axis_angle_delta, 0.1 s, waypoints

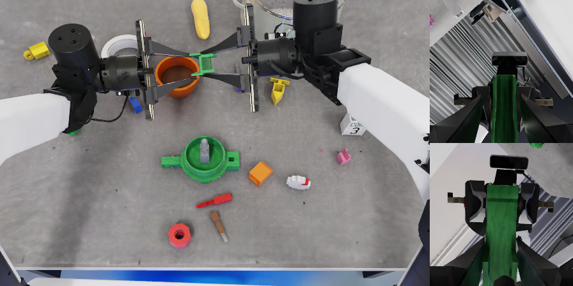R 385 21 252, -1 98 -18, -77 -12 -63, 28. L 403 47 219, 16 -99 -2, 78 11 62, 36. Camera 4 -1 706, 46 0 -89, 3 -100 2

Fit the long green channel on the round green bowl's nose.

right position: -0.1 0.1 0.3; rotation: 0.52 -0.65 0.55 0.9; gripper: 0.0
left position: 0.3 -0.8 0.1; rotation: 0.43 -0.49 0.76 1.9; gripper: 3.6
